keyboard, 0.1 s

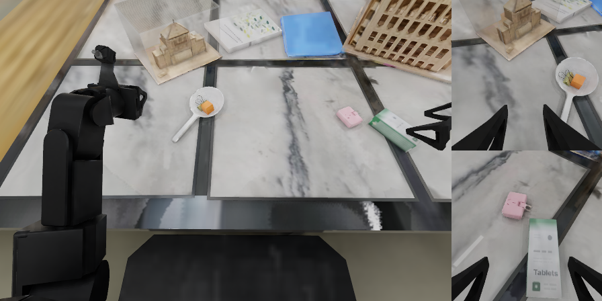R 501 413 323, -45 67 59, 79 -1 61, 91. L -227 362 373, 15 56 81, 98 0 -18, 41. Base. Camera 515, -1 86 50, 100 1 0

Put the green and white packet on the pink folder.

R> d10 f2 s4 z2
